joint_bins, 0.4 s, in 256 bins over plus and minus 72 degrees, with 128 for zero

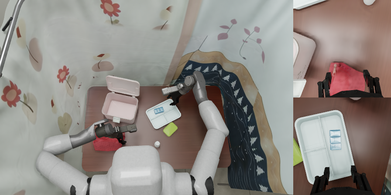R joints 69 30 -78 -41 11 -10 79, 514 -197 123, -11 42 -90, 96 27 0, 46. L joints -67 58 95 -124 -53 58 -14, 284 112 112, 7 -30 -95, -97 -23 0, 71. Camera 30 -14 1355, 38 -2 -92, -3 -100 1

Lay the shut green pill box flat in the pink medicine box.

130 128 124 130 131 127 128 159 152 88 103 143 67 141 210 255
